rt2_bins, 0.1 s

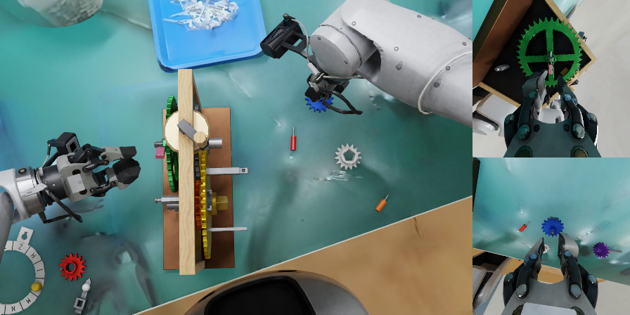R 456 -229 91, 1 1 -100, 50 -87 0, 26. L 421 130 150, 6 -97 -22, 69 -12 72, 17. Camera 233 5 946, 17 -5 -98, -30 -96 0

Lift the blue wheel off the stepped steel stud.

0 128 127 129 127 128 128 201 128 128 128 128 128 128 219
